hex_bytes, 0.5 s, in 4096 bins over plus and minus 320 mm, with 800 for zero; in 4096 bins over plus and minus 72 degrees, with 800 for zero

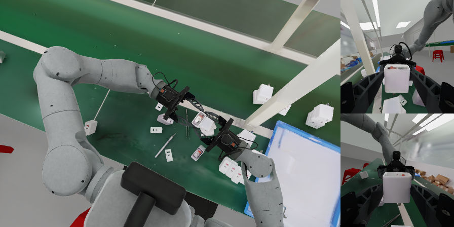R 112 817 227, -77 1 64, 62 -22 75, 56. L 96 799 234, 79 1 -61, -60 21 -77, 55. Camera 1014, 0 95 30, 100 0 0

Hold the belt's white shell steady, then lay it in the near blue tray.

8068017FF7FF800807CE68018007FD8028027FD149
